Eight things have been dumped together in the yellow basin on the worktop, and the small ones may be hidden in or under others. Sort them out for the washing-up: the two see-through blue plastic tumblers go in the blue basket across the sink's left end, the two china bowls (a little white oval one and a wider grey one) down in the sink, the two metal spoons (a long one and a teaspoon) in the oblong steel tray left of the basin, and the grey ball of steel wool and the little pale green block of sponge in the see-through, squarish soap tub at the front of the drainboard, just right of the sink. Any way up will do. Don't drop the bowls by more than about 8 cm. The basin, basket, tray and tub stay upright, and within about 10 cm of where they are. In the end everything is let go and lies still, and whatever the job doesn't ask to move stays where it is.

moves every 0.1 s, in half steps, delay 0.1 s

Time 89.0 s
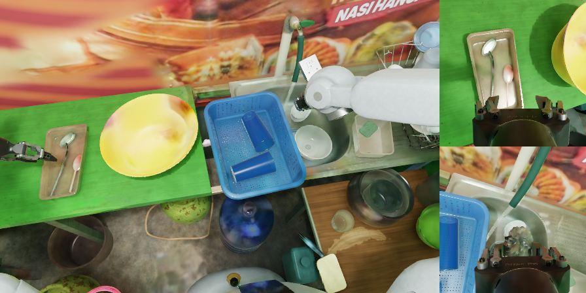C565 R572687374516585550591468526050e614568290 L378689325528595515596472495069e410569260

R680520441491540517500e577488416
R652528430492538519500e571498420
R625536424492534521500e564506425
R595540424492530521500e558512435
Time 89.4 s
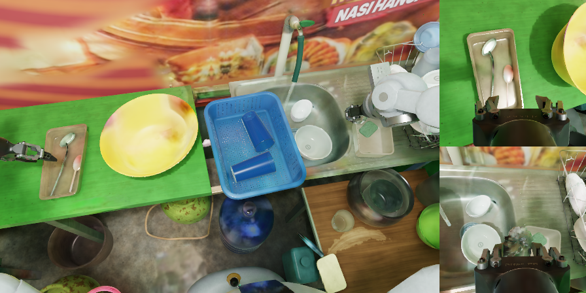C565 R606692363518590539598480502050e629566274 L378689325528595515596472495069e410569260

R570540430492526521500e549516442
R547538438494522520500e540518453
R532532451495518518500e531516462
R517524463495512514500e522512474
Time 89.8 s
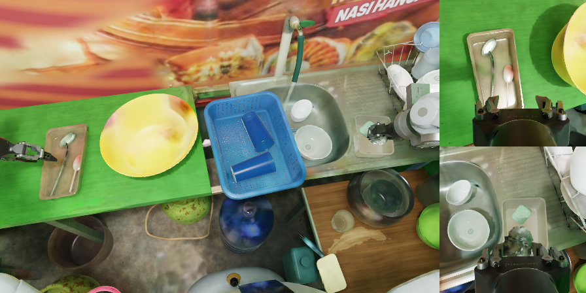C565 R619700349511594532599494485050e639569264 L378689325528595515596472495069e410569260

R510512479497506508500e513508483
R503504492e505502492
hold
hold
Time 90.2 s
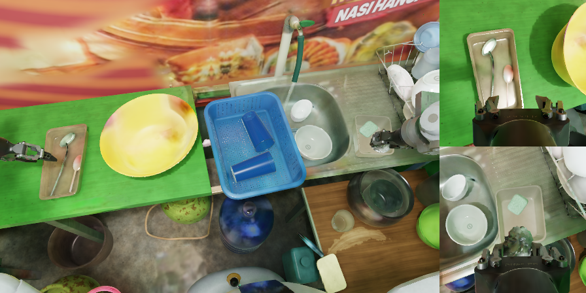C565 R621702345507595530598498481050e641571261 L378689325528595515596472495069e410569260

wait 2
R510508519
R521518538
R526528544
R525534542
